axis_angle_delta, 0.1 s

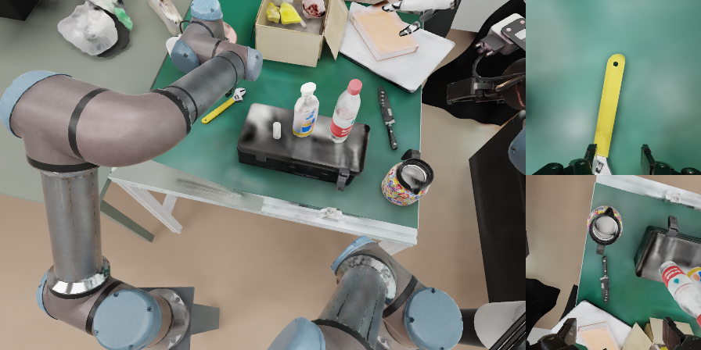R 375 -362 438, 49 0 -87, 1 100 1, 87. L 714 171 63, -1 0 -100, 63 77 -1, 48. Camera 8 17 911, 41 2 -91, 0 -100 -2

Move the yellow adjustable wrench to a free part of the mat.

left position: -1.8 -1.1 -0.5; rotation: 0.00 -0.01 -1.00 6.8; gripper: 4.8
